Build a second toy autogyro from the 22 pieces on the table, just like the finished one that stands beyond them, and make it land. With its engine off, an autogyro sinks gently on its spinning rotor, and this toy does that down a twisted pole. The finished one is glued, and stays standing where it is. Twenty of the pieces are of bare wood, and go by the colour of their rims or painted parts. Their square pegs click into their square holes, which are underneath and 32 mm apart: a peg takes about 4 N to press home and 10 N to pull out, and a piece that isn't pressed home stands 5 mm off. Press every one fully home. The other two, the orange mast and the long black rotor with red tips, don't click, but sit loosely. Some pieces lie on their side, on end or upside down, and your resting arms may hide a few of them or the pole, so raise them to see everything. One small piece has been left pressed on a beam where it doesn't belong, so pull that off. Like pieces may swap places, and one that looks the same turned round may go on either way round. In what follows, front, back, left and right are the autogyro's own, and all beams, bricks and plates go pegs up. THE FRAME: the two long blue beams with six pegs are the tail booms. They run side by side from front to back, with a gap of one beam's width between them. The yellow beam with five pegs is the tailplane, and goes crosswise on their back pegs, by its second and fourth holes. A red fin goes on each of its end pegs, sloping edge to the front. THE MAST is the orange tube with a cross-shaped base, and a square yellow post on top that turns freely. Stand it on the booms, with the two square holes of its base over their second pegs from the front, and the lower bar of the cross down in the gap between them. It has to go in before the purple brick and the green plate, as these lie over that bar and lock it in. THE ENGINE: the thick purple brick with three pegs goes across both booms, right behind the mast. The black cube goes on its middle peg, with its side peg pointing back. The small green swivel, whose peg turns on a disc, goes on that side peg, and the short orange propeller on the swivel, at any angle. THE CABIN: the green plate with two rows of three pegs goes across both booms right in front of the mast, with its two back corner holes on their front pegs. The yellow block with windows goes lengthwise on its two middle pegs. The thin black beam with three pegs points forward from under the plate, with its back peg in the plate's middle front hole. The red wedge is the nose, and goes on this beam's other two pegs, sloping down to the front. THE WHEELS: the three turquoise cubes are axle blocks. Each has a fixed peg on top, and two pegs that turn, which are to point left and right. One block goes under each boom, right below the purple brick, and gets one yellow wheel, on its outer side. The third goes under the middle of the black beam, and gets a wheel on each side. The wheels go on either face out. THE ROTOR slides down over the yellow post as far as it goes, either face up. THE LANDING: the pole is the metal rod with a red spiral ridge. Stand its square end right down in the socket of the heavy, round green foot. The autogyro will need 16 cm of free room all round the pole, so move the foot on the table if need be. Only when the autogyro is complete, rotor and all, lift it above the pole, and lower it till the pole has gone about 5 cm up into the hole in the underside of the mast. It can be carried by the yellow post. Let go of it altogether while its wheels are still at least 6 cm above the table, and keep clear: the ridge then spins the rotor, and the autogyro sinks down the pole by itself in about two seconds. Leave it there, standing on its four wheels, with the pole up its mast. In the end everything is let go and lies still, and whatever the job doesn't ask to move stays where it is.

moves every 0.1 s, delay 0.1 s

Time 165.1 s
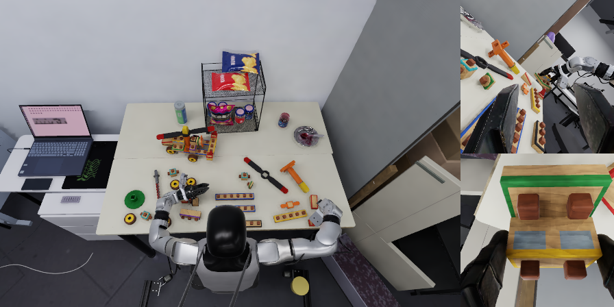C558 R616769344541588523437509577063e584709295 L481750363595482526505428431045e434748306

R457481513497483498490
R462484511498485498490
R462486513501486498490
R461488514502486498490
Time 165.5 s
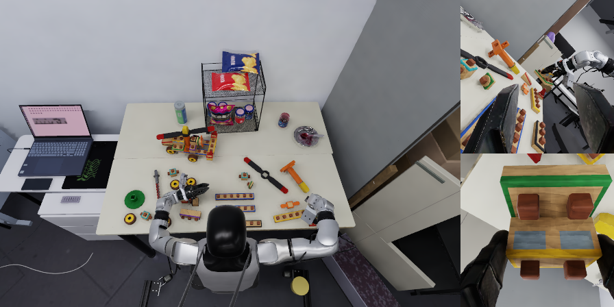C558 R603763347538589525424515563063e583704294 L481750363595483526505428431045e434748306

R460489513503487499490
R459491514504488500490
R458495514504488500490
R459496514505488500490
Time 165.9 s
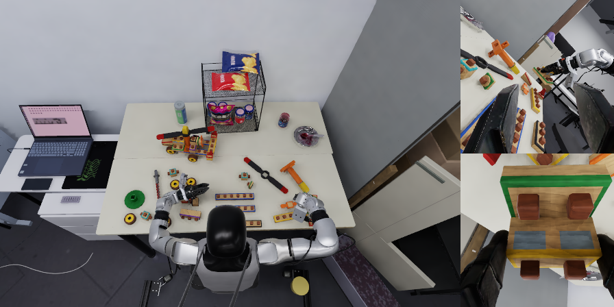C558 R589761351535588533415515551063e583704295 L481750363595483526505428431045e434748306

R459499514505489501490
R461500514505490501490
R461502514505490502490
R463504513505491502490
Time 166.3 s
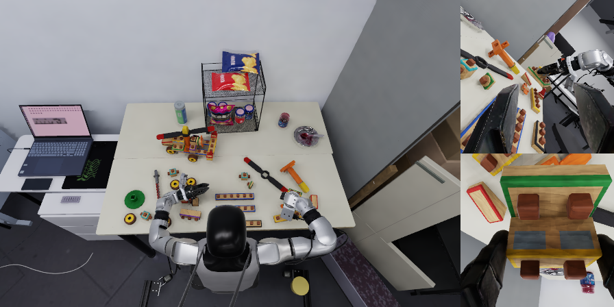C558 R575762355528587540409511540063e583711298 L481750363595483526505428431045e434748306

R463509512504492503490
R464510511503493503490
R466513511502494503490
R468516510502494503490
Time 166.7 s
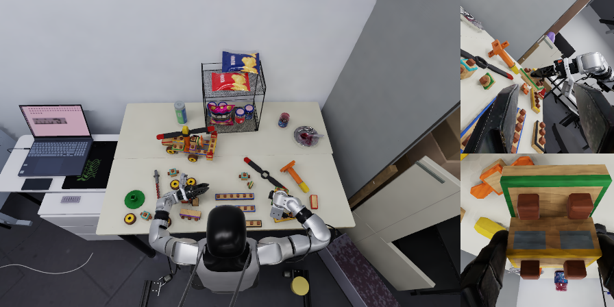C558 R561766359520587545405505531063e582720304 L481750363595483526505428431045e434748306

R471516509502495503490e491517516
R482510507502497501490e494509511
R487511506501498501490
R489513504
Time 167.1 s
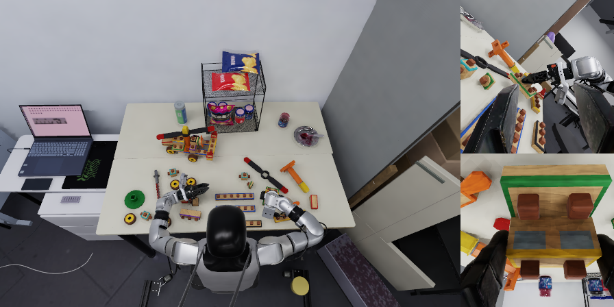C558 R553773361515588546404503526063e580727308 L481750363595483526505428431045e434748306

R490512505502498502490
R492509505502498501490
R493507504
R493506504
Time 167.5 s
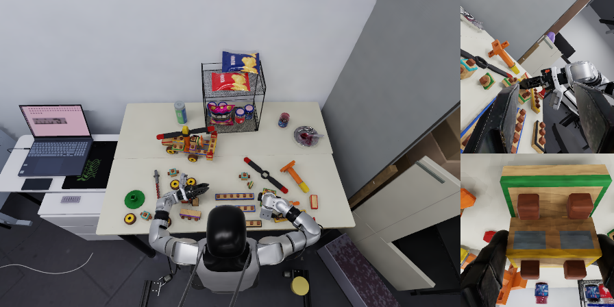C558 R551778361514588546403502525063e578730310 L481750363595483526505428431045e434748306

R493504504
R493504504
R493505503501498502490
R494503503
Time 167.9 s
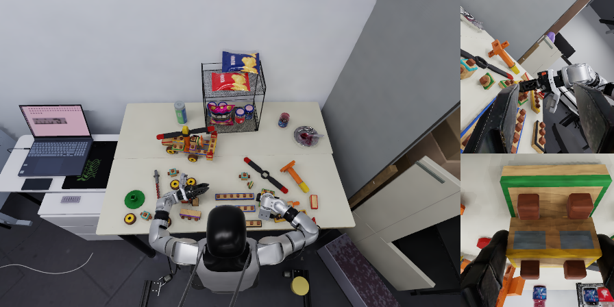C558 R549781362514588546403502525063e577732310 L481750363595483526505428431045e434748306

R495501502
R495500501
R495500500
R495500500
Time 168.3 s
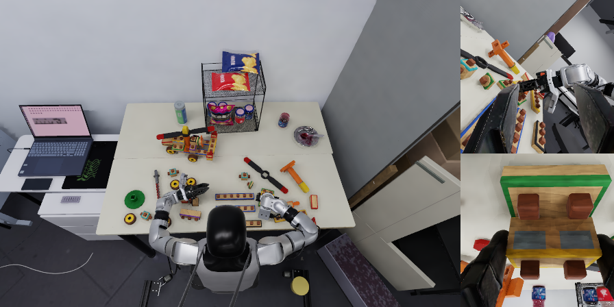C558 R549781363513588547403502524063e577732310 L481750363595483526505428431045e434748306

R495499500
R495499500
R495500500
R496499500
R497499500
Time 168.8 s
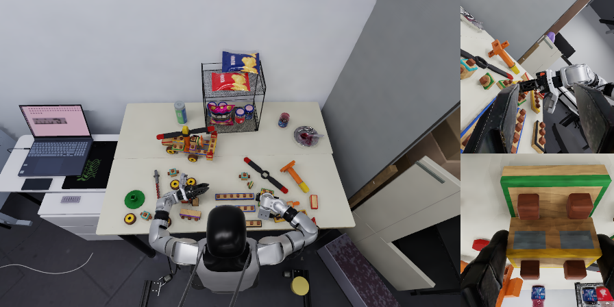C558 R549781363513588547403501524063e577733310 L481750363595483526505428431045e434748306

hold
hold
hold
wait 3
R501500500500501500515
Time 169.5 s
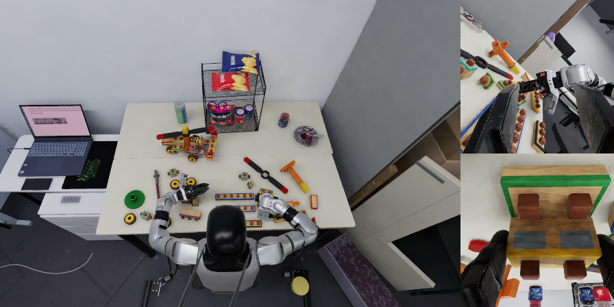C558 R548781363512588547403501523063e576733311 L481750363595483526505428431045e434748306

R501499501501501500515
R501499501501500500512
hold
hold
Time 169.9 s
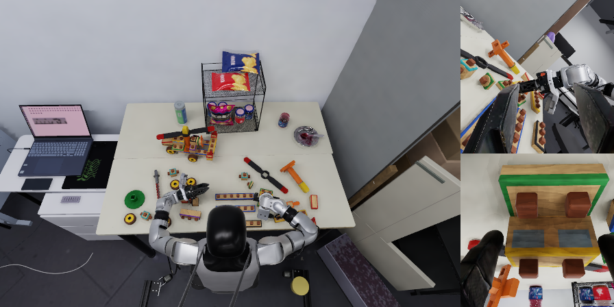C558 R548781363511588547403500523076e577733310 L481750363595483526505428431045e434748306

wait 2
R500491497
R499481493
R497472492494500502500
R495468494488500504500
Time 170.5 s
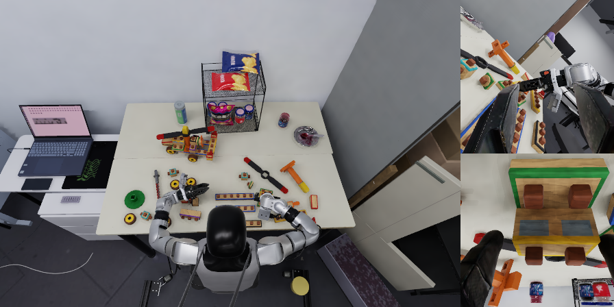C558 R548777362512587547403501523076e577730311 L481750363595483526505428431045e434748306

R496476497482499506500
R499488498478500506500
R501498499476500506500
R499505499475500507500e485485524
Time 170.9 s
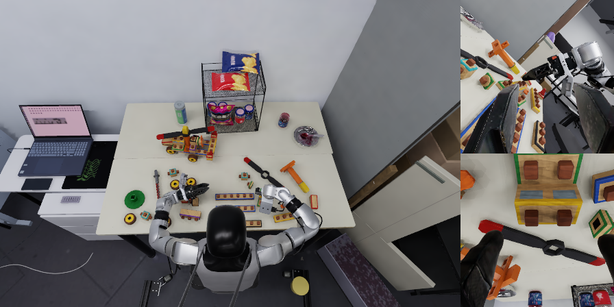C558 R547768362507595531403500523076e576724316 L481750363595483526505428431045e434748306

R501509499479500505500e487487520
R502511498484500504500
R501513496486500504500
R500509499488500504500
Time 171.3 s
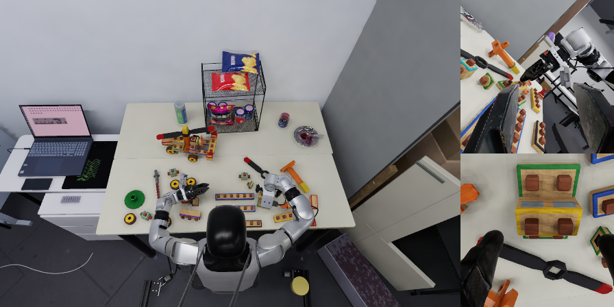C558 R548771362503600509402501522076e571721323 L481750363595483526505428431045e434748306

R499505501492500503500
R500503501495501501500e494494506
R500500500e498493503
hold
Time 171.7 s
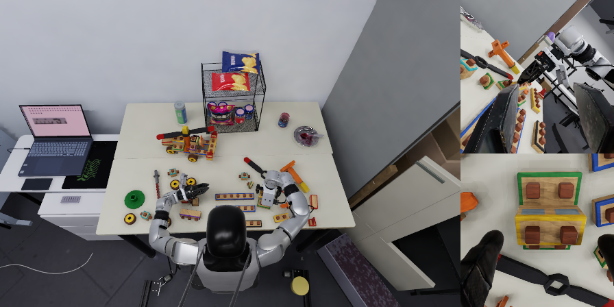C558 R548773362500600500402501522076e568721325 L481750363595483526505428431045e434748306

hold
hold
R499499501
hold
